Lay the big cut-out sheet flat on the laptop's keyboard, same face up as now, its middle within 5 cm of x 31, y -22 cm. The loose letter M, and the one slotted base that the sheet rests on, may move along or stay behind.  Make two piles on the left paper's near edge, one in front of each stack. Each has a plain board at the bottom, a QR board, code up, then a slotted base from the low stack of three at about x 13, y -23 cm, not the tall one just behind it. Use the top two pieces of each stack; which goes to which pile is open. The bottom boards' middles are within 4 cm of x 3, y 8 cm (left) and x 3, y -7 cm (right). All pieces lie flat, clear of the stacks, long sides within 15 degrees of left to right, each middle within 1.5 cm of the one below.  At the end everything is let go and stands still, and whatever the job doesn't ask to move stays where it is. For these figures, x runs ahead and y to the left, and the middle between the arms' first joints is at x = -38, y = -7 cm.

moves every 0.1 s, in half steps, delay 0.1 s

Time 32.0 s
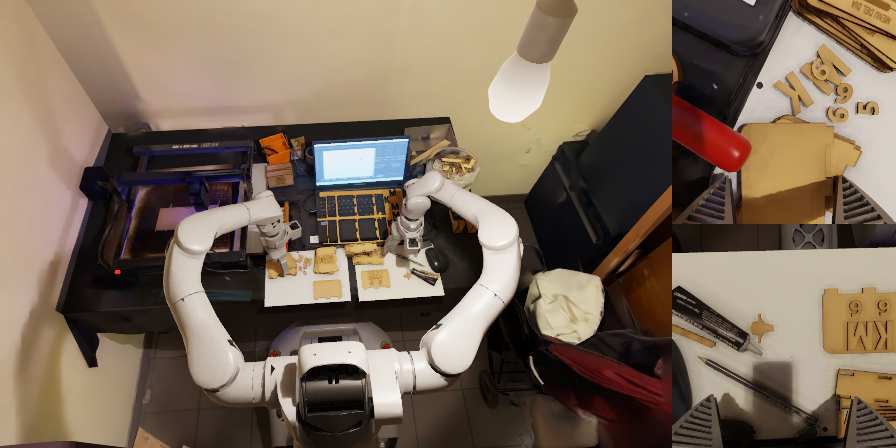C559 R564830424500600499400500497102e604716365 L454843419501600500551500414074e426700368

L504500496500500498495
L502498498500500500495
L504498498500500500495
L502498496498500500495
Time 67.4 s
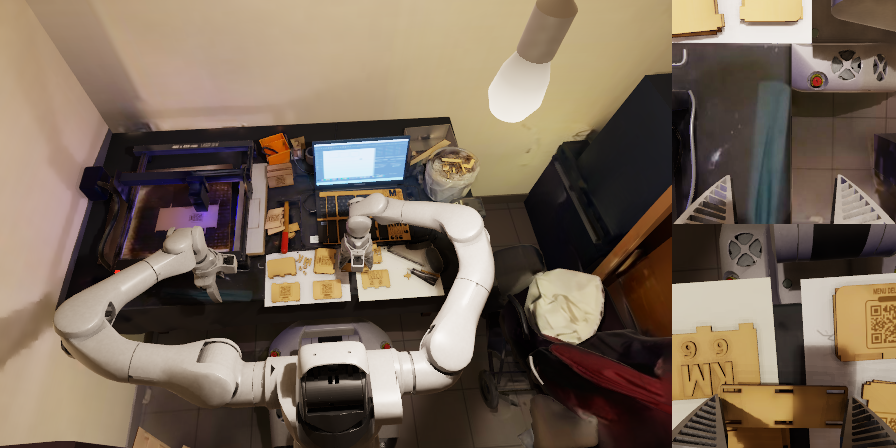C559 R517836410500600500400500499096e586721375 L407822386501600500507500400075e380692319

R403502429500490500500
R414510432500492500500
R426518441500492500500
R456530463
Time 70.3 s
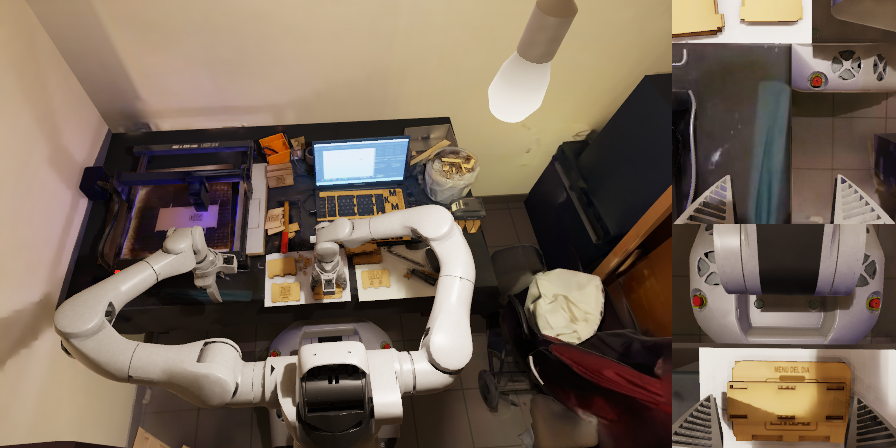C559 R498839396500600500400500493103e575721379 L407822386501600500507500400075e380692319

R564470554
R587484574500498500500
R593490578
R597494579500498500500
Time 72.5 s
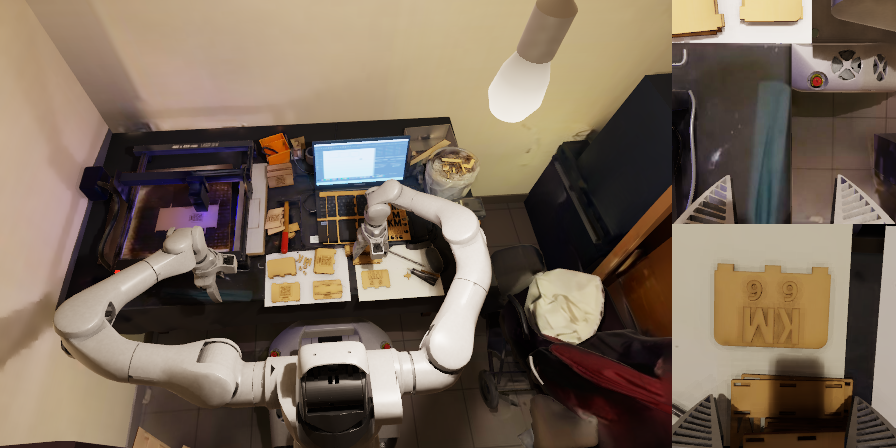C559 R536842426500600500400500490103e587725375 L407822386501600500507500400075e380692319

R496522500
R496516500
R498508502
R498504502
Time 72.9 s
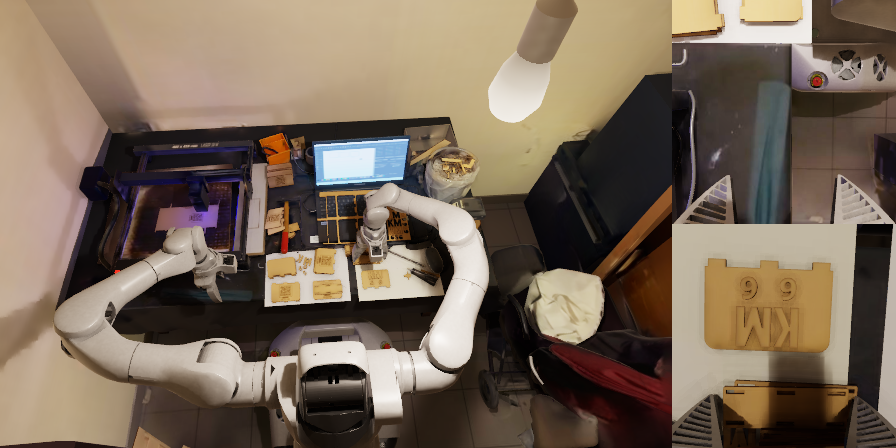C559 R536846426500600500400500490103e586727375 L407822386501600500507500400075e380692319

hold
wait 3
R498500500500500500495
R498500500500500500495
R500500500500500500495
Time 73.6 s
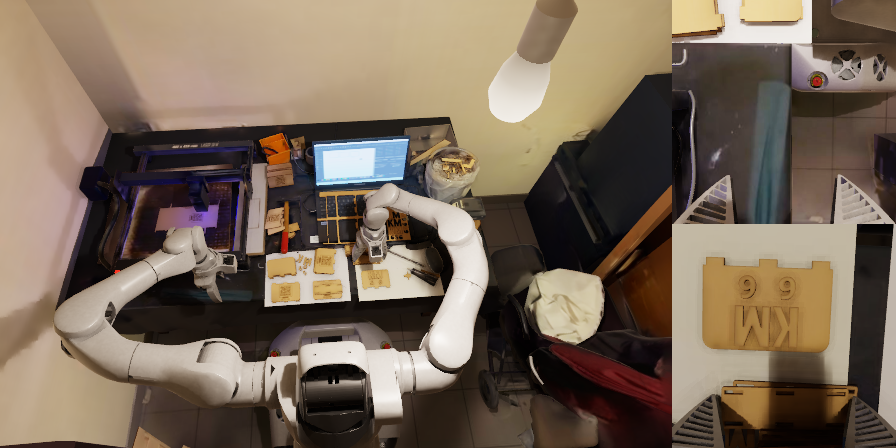C559 R535846426500600500400500490098e586727375 L407822386501600500507500400075e380692319

R500500500500500500495
R500500500500500500495
R500500500500500500495
R500500500500500500495
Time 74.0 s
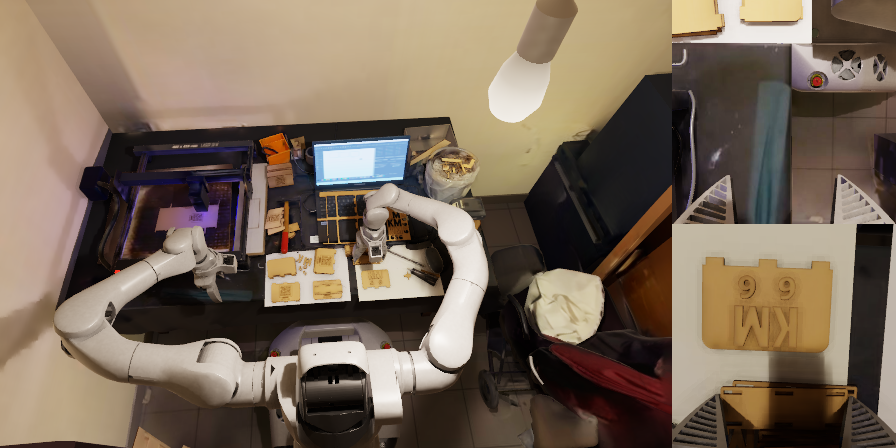C559 R535846426500600500400500490095e586727375 L407822386501600500507500400075e380692319

R500500500500500500495
R500500500500500500509
hold
hold
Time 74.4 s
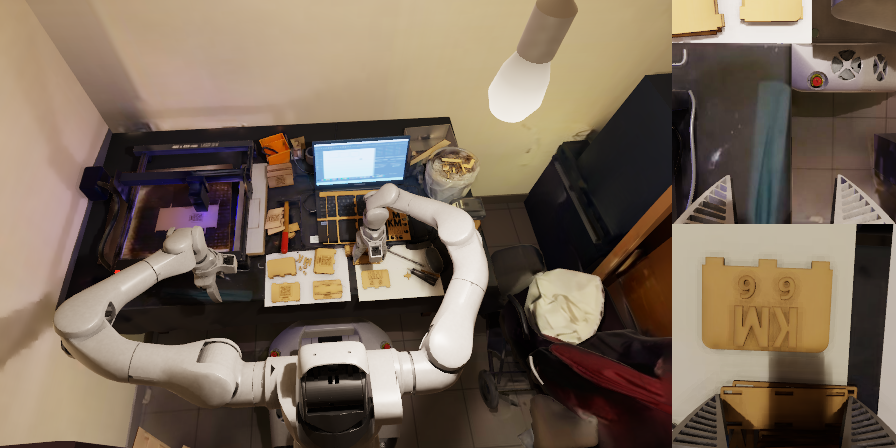C559 R535846426500600500400500490095e586727375 L407822386501600500507500400075e380692319

hold
R500496500
R500492500
R500476500
R498460500
R478446493
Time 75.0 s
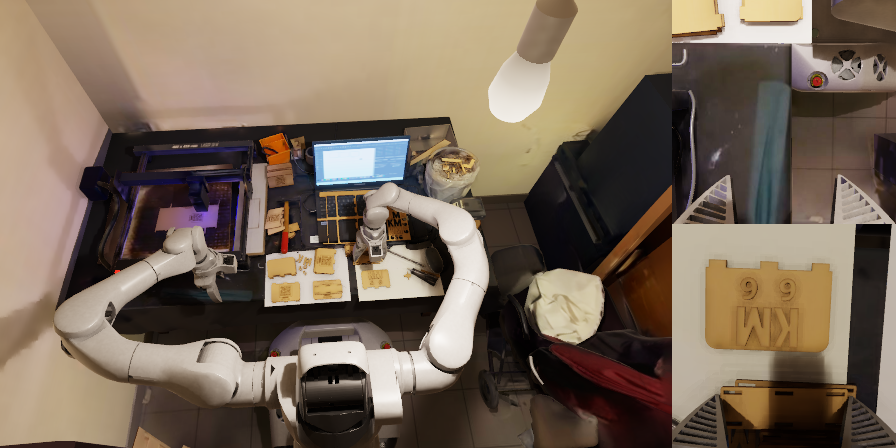C559 R535843426500600500400500490095e586725375 L407822386501600500507500400075e380692319

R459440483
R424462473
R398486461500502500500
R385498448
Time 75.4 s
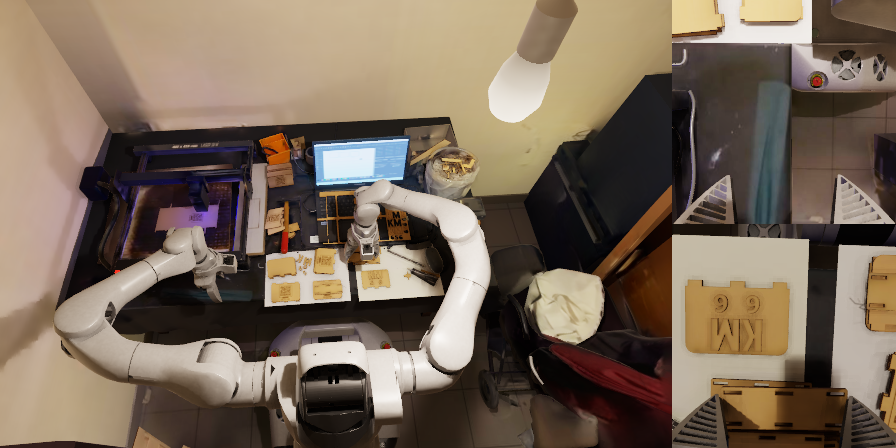C559 R522835420500600500400500492095e583722376 L407822386501600500507500400075e380692319

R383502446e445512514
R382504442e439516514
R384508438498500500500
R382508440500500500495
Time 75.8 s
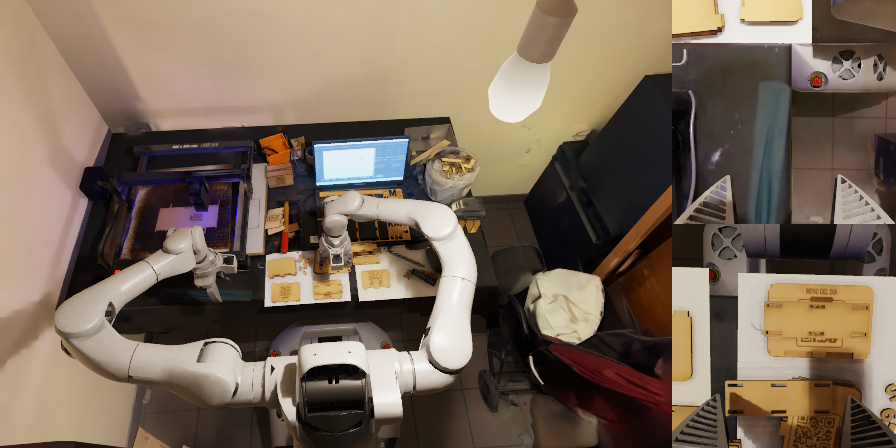C559 R498835411500600500400500492094e570724379 L407822386501600500507500400075e380692319

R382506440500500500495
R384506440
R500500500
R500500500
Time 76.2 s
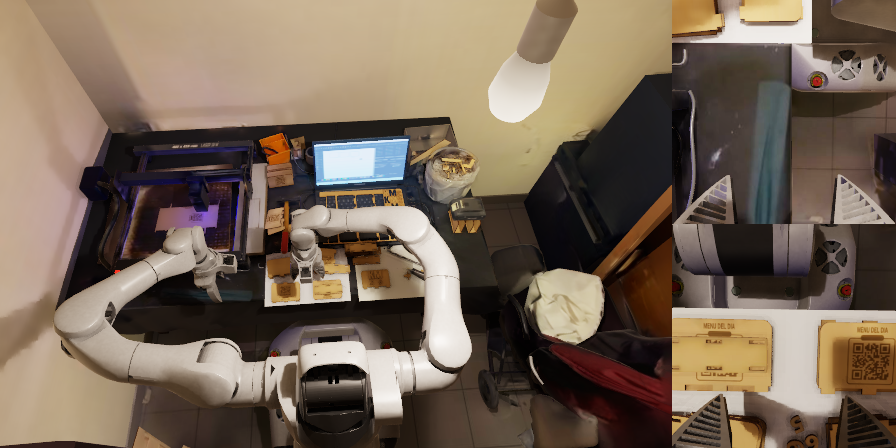C559 R481836402499600500400499492089e557726380 L407822386501600500507500400075e380692319

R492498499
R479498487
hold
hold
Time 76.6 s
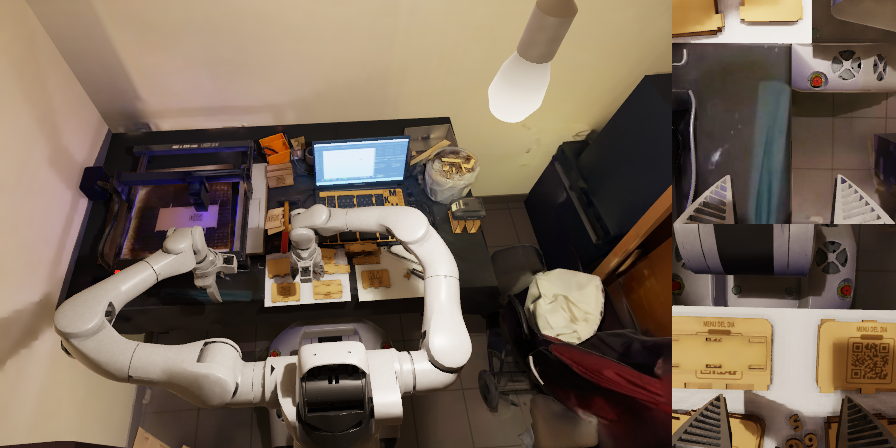C559 R480836403500600500400500492089e557726380 L407822386501600500507500400075e380692319

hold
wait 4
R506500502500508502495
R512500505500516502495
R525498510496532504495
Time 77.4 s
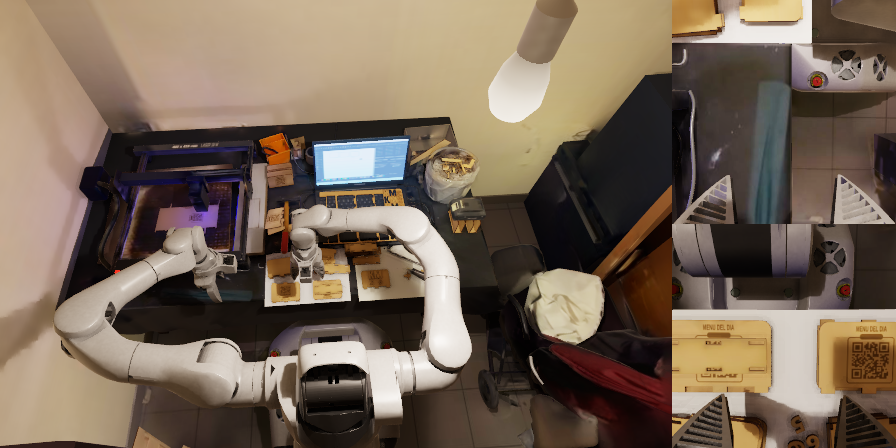C559 R481836403499600500400499498084e560726380 L407822386501600500507500400075e380692319

R535496512494544506495e544478501
R547494521491558507495e558476498
R552490530493566508495
R558492530491570507495
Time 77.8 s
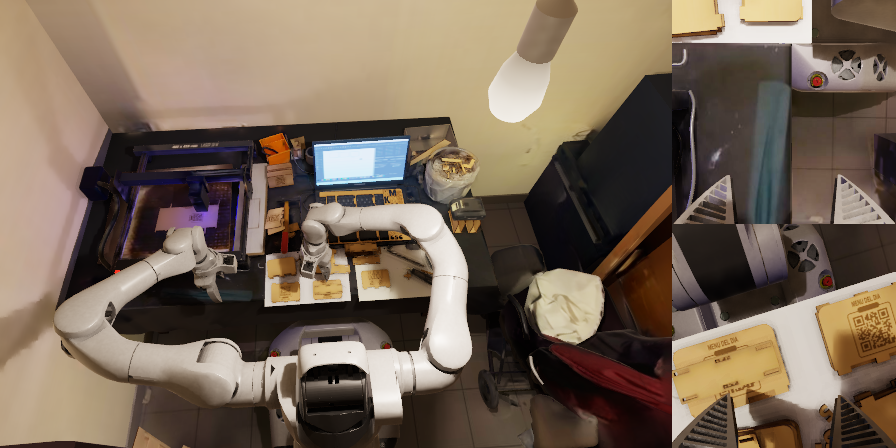C559 R488835405493600495407495537076e570724379 L407822386501600500507500400075e380692319

R560494526489570509495
R558492528491572509495
R558494526491572507495
R559496524489570507495
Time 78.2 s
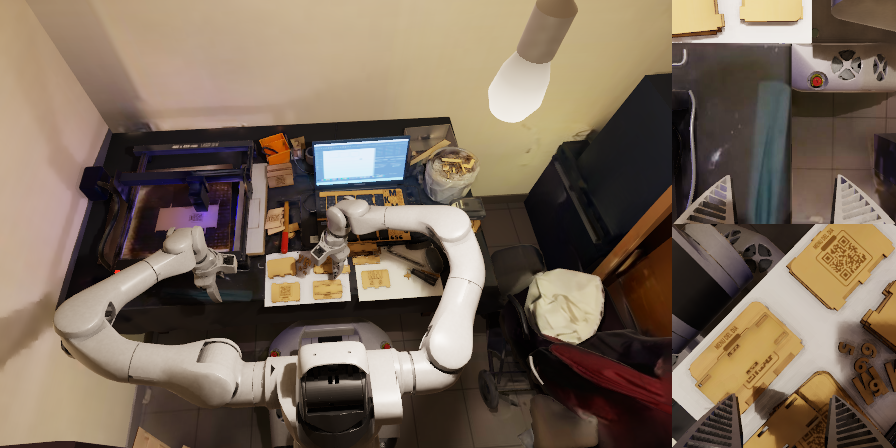C559 R499834410483598493438495578068e584725376 L407822386501600500506500400075e380692319

R559496522489570509495
R553498520491566507495
R549502517491562507495e548536471
R535510512494542506495e532536478
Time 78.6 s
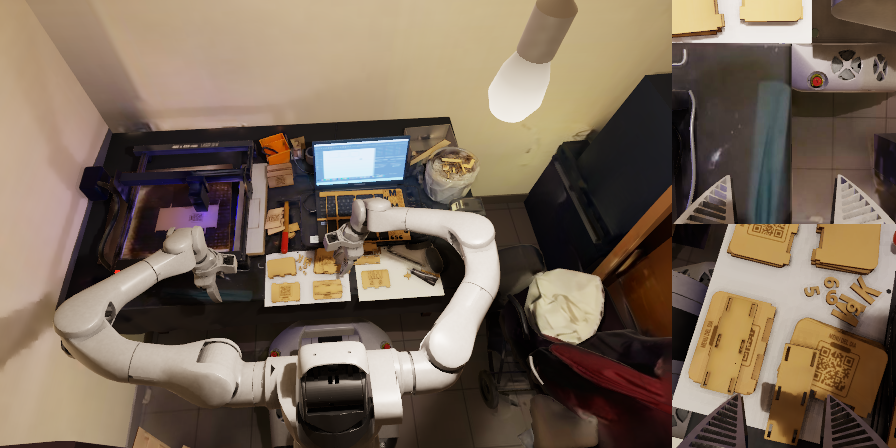C559 R508832415474597497481498598060e593728371 L407822386501600500507500400075e380692319

R530526502494524502495
R510518499498510500495
R502512502500504500495
R498506502500500500495
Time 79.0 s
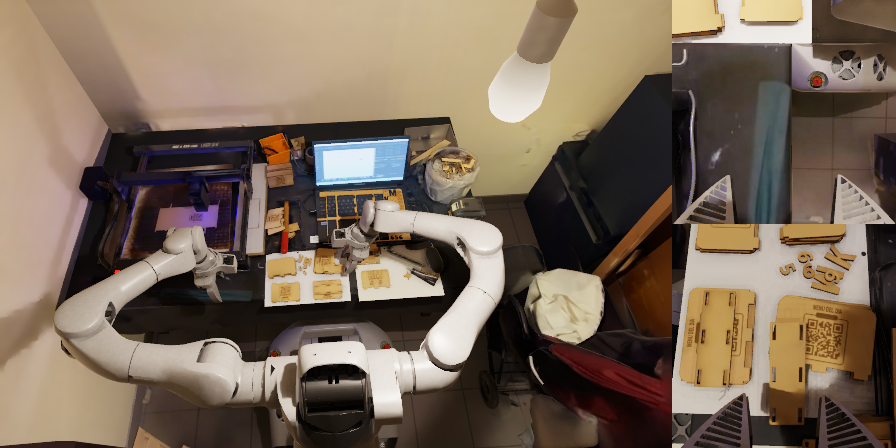C559 R512836414473596497492501600052e597732369 L407822386501600500506500400075e380692319

R498500502500500500495
R498498502502500500495
R498498502502500500495
hold
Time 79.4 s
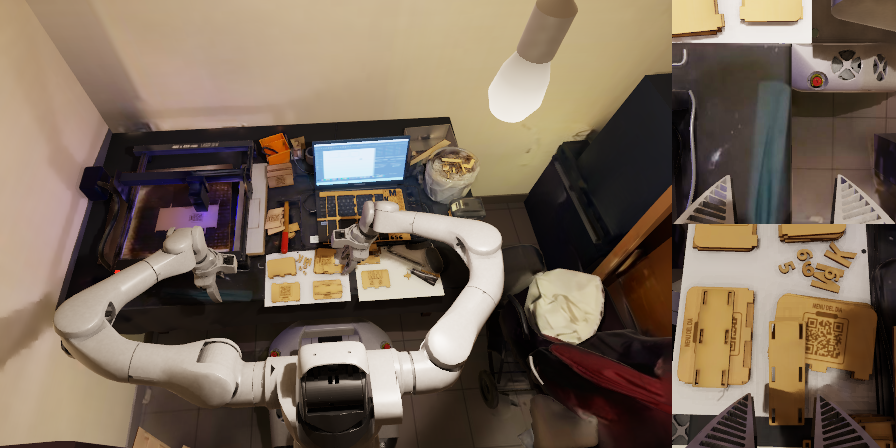C559 R512836415474596498492500600044e596732369 L407822386501600500506500400075e380692319

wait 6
R498504502
R496510500
R494520500498498498500
R492526499
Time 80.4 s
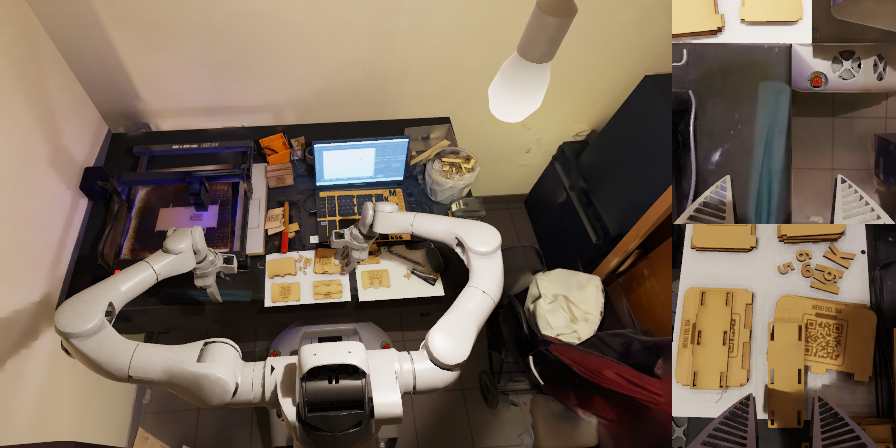C559 R511837415474596498492500600044e595733369 L407822386501600500506500400075e380692319

R492530497
R494534498
R496528498
R498520498
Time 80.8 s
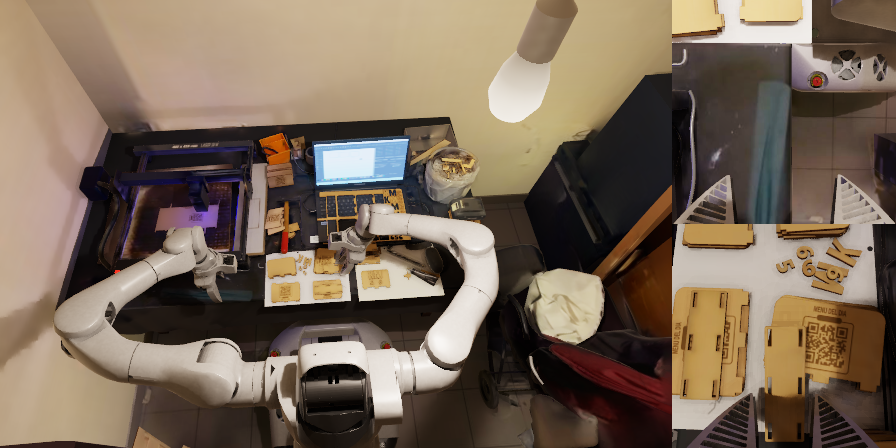C559 R509842415474597497491501600044e593735370 L407822386501600500506500400075e380692319

R502512500
R502510500
R502508500
R502506500
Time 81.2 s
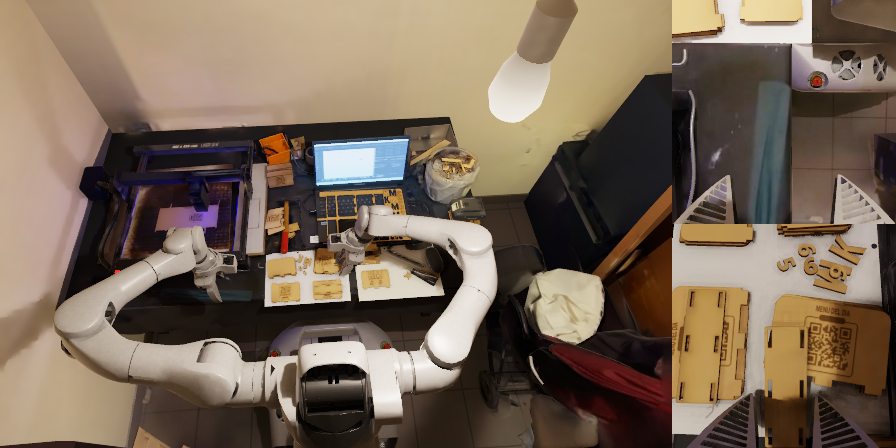C559 R509843415474597497491501600044e593736370 L407822386501600500506500400075e380692319

R504504500
R504504500
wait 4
R500502500500500498495
R500502500500500498495
R502500500500500500495
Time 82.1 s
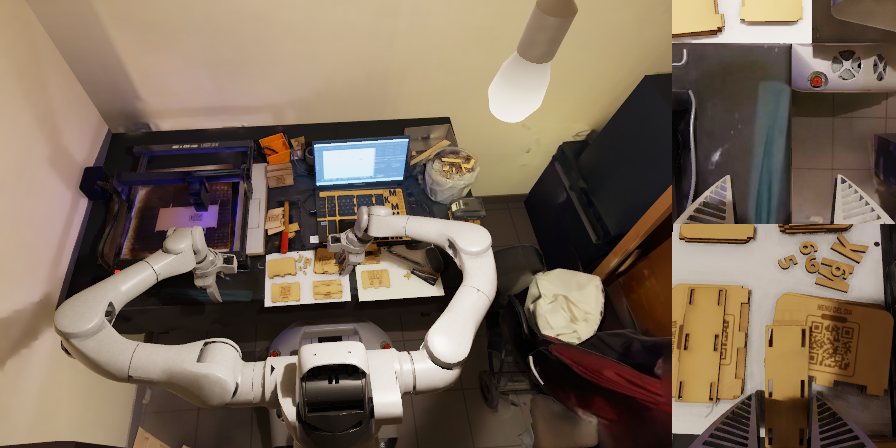C559 R508844414475597497491501600039e592736370 L407822386501600500506500400075e380692319

R502500500500500500495
R502500500500500500495
R500500500500500500495
R500500500500500500495
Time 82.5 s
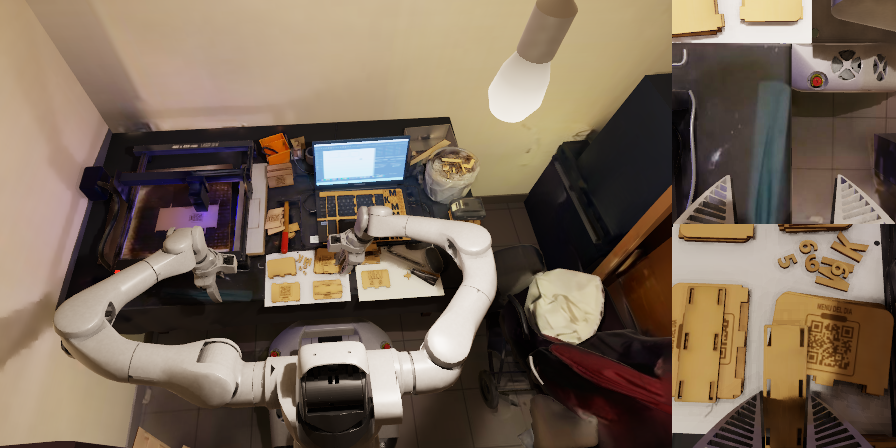C559 R509844415475597497491501600032e592736370 L407822386501600500506500400075e380692319

R500500500500500500495
R500500500500500500495
R500500500500500500495
R500500500500500500508
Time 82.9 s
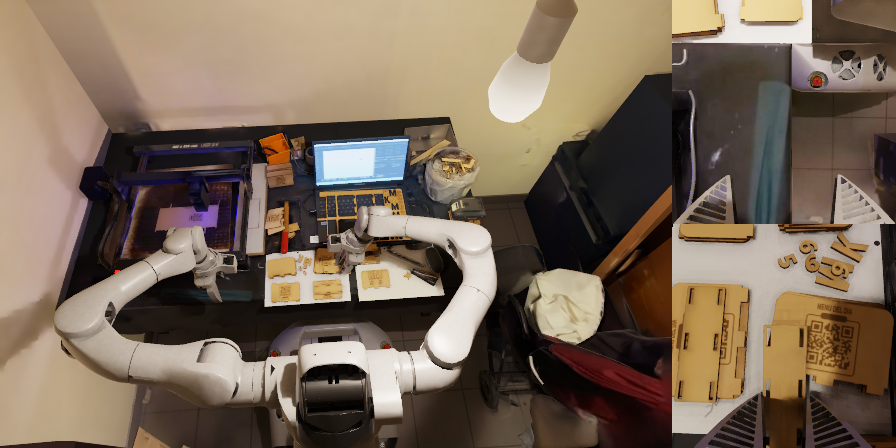C559 R509844415475597497491501600031e592736370 L407822386501600500506500400075e380692319

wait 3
R500496500
R500494500
R500480500
R500464500
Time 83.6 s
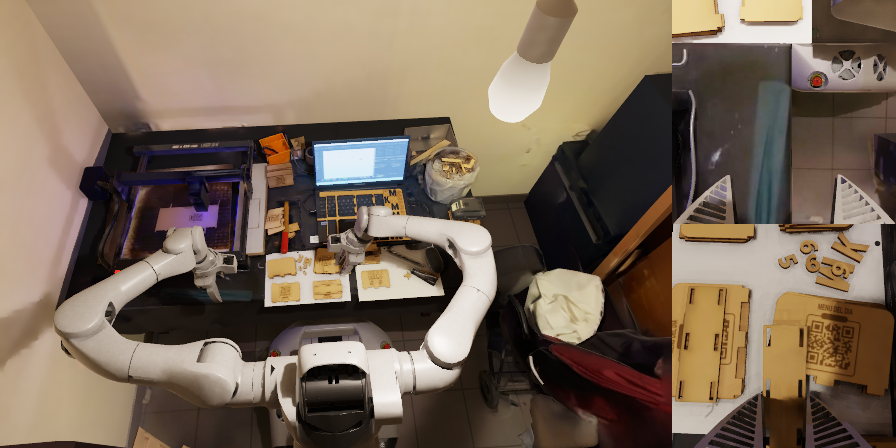C559 R509843414475597497491501600031e592735371 L407822386501600500506500400075e380692319

R480454493500502496500
R459448485502502494500
R426468469503500490500
R405490457503500486500
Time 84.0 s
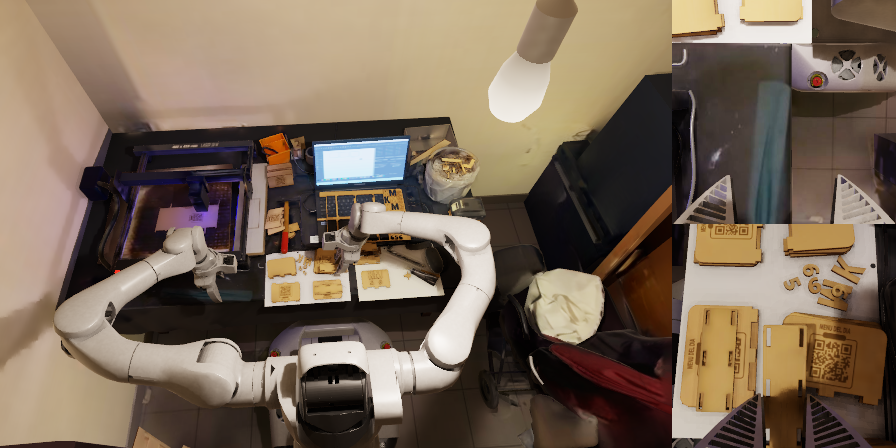C559 R502835412479598498492500600031e584733374 L407822386501600500506500400075e380692319

R391502447501500482500
R390508440499500482500
R388506438499498484500
R388506438501498484500
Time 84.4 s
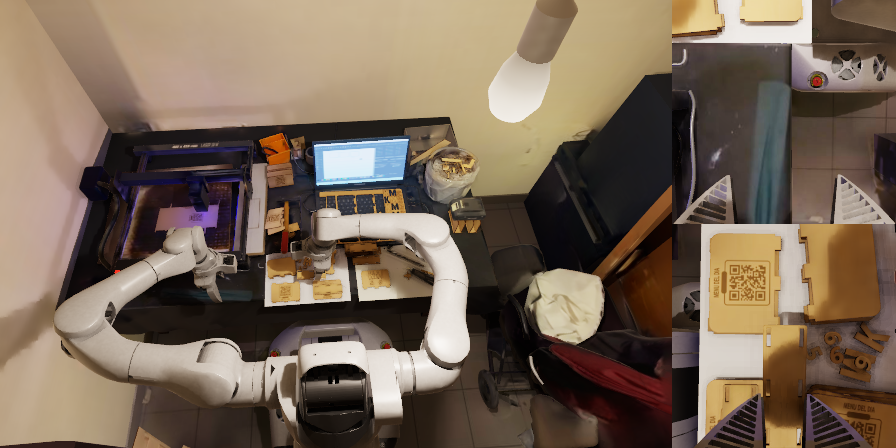C559 R481836403491600500493500600031e558736377 L407822386501600500506500400075e380692319

R400510443501500484500
R409514446499500486500
R446524470501500492500
R473532486
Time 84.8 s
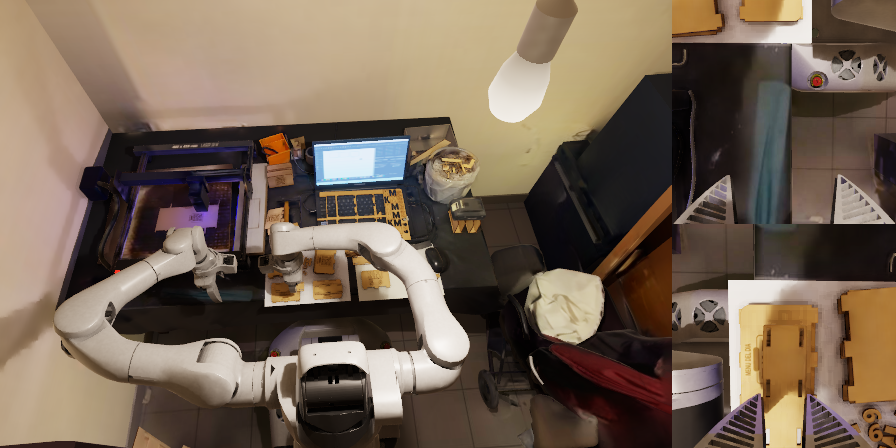C559 R464839394500600500494500600031e535738373 L407822386501600500506500400075e380692319

R494532496e490498495
R496522496e496486502
R493502508
R496500504
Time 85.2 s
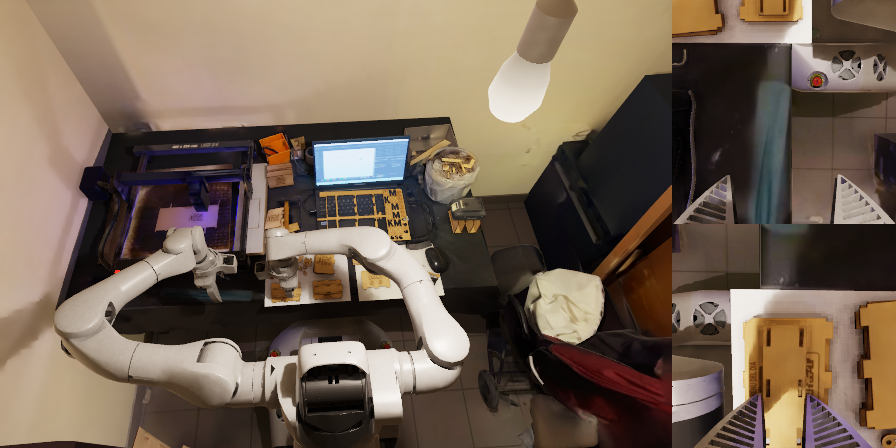C559 R464844393500600500494500600031e532738371 L407822386501600500506500400075e380692319

hold
Re500490502
Re500490504
hold
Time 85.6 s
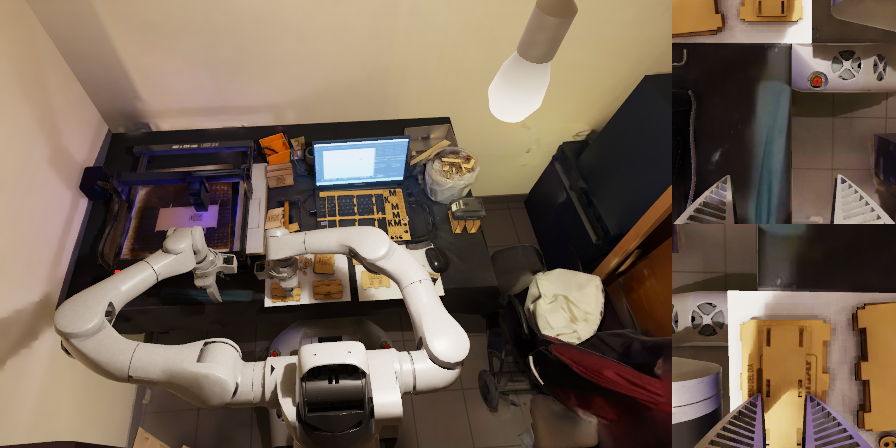C559 R464845393500600500494500600031e532737372 L407822386501600500506500400075e380692319

hold
hold
R500498500500500500514
R500498500500500500510
R500498500500500500505
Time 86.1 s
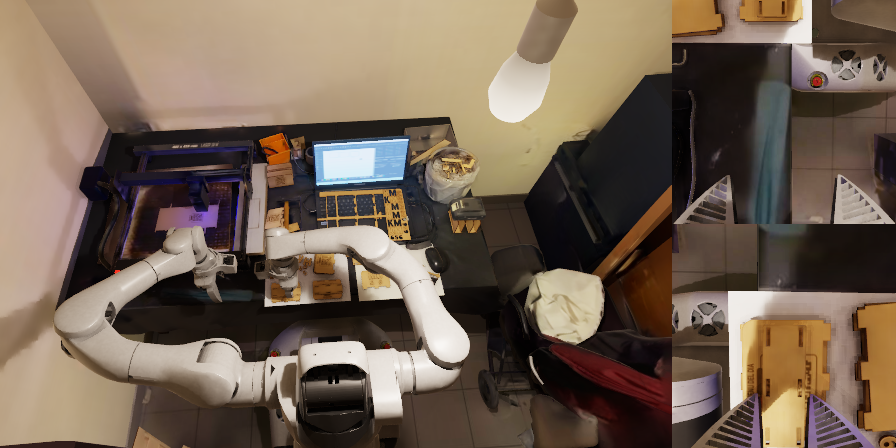C559 R464845393500600500494500600040e532737372 L407822386501600500506500400075e380692319

hold
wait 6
R500494500
R500490500
R500472500
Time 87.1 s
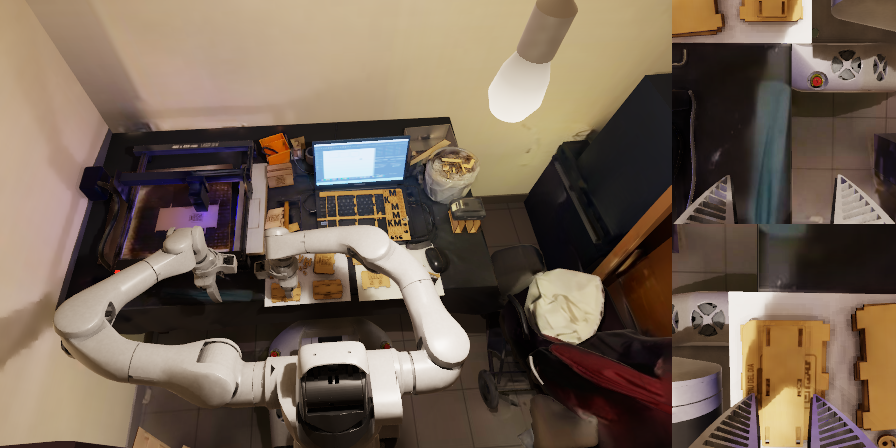C559 R464844393500600501494499600040e532734372 L407822386501600500506500400075e380692319

R500454500e503454510
R510434503e515436519
R521420515
R537428513
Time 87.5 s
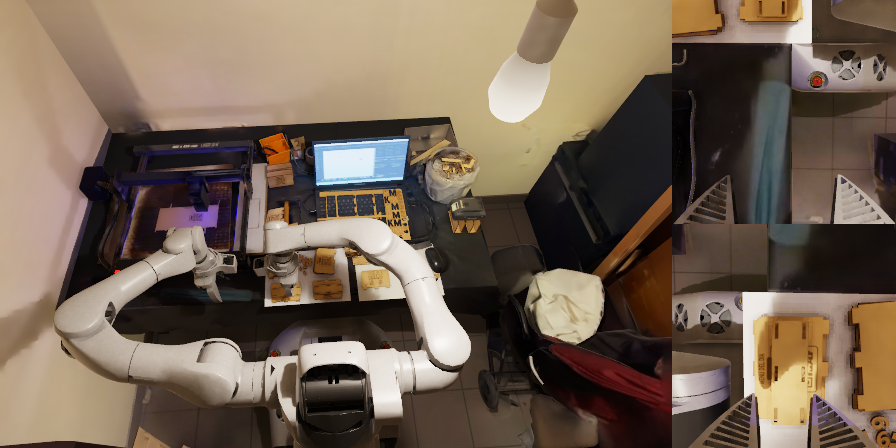C559 R466832392500600500493500600040e535727375 L407822386501600500506500400075e380692319

R549442511
R539462511e541446515
R527474510e528446508
R507482513
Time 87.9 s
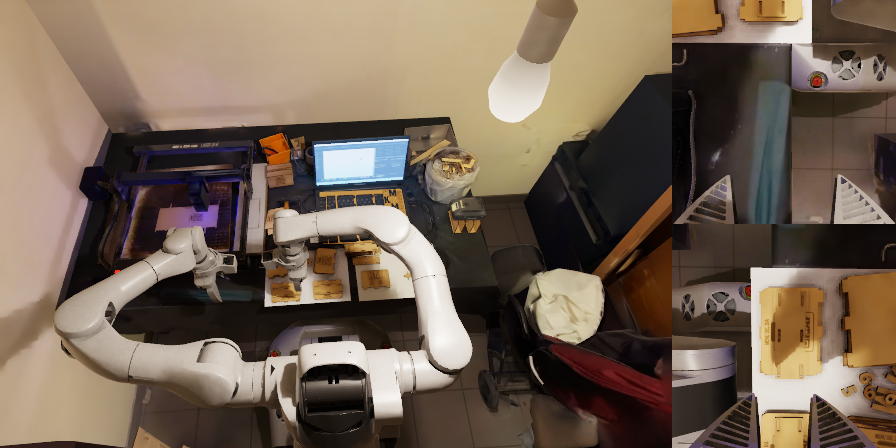C559 R473824393501600500494501600040e541718378 L407822386501600500506500400075e380692319

R501492508
hold
hold
hold
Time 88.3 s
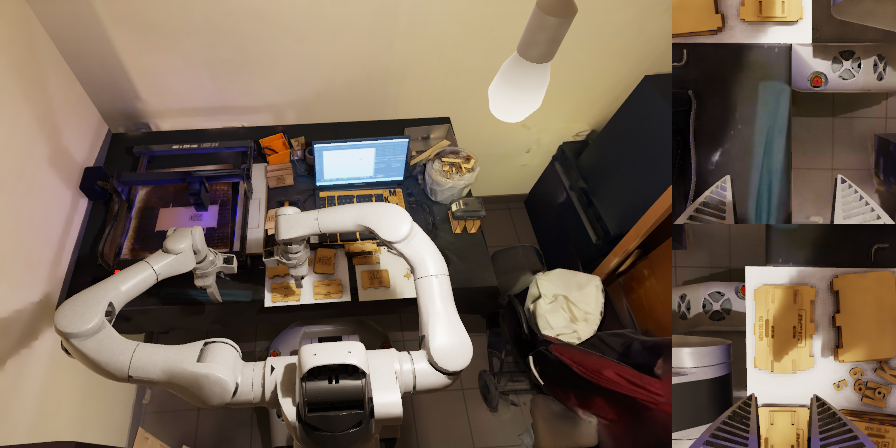C559 R474823394500600501494500600040e542715378 L407822386501600500506500400075e380692319

hold
hold
hold
hold
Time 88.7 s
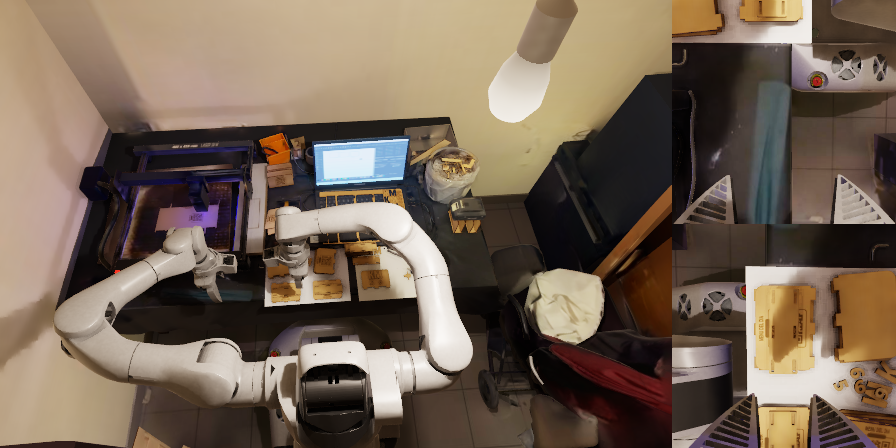C559 R474823394500600500494500600040e542715378 L407822386501600500506500400075e380692319

hold
hold
hold
hold
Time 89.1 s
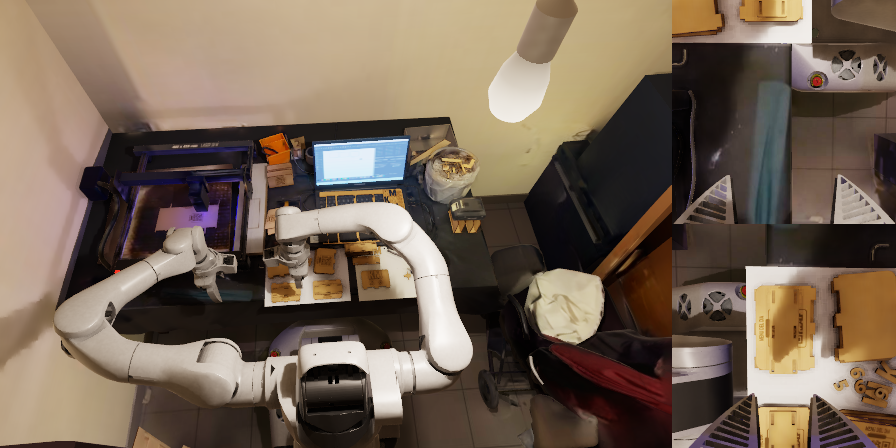C559 R474823394500600500494500600040e542715378 L407822386501600500506500400075e380692319

hold
hold
hold
hold
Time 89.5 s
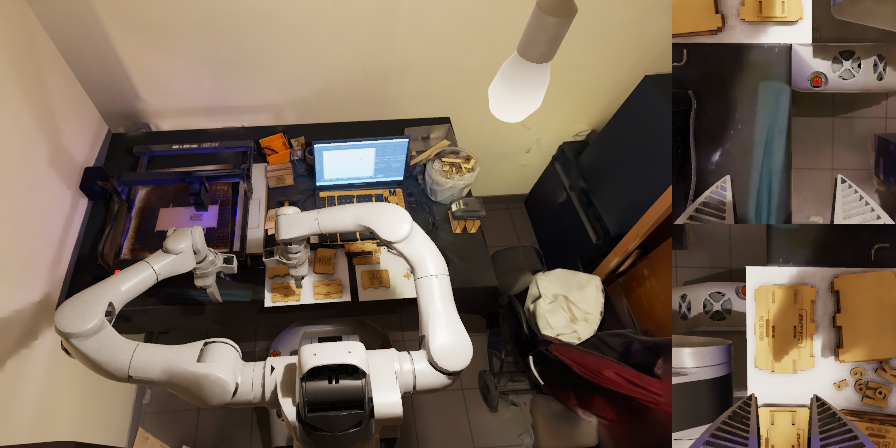C559 R474823394500600500494500600040e542715378 L407822386501600500506500400075e380692319

done
